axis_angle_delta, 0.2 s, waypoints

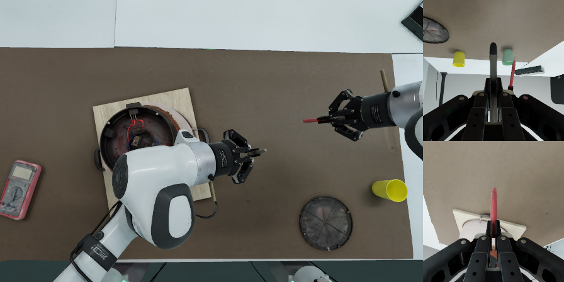R 592 -308 271, 4 48 -88, -93 -31 -22, 7. L 499 -113 288, 16 -77 -62, 98 19 1, 11. Camera 458 10 879, 12 -2 -99, 0 -100 2

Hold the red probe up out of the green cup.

right position: 1.8 -8.4 -1.8; rotation: -0.62 -0.07 -0.78 5.7; gripper: 0.0
left position: 0.8 -7.8 -2.7; rotation: -0.40 0.40 -0.82 2.5; gripper: 0.0
